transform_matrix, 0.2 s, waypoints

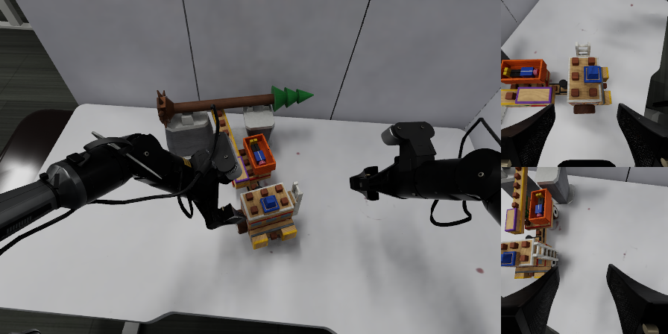R 348 -196 209, 46 39 -80, 36 -90 -23, 60. L 295 55 188, 22 -56 -80, -92 -39 2, 82. Camera 13 -10 697, 57 6 -82, 11 -99 0
right matrix: 0.812 0.362 0.458 0.348 0.184 -0.903 0.387 -0.196 0.554 -0.230 -0.800 0.209; gripper: 0.060
left matrix: 0.319 -0.922 0.219 0.295 -0.734 -0.387 -0.559 0.055 0.600 0.017 -0.800 0.188; gripper: 0.082

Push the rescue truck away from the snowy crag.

right matrix: 0.795 0.406 0.451 0.334 0.191 -0.873 0.450 -0.191 0.576 -0.271 -0.771 0.219
left matrix: 0.332 -0.915 0.229 0.303 -0.744 -0.403 -0.533 0.045 0.580 0.007 -0.814 0.172
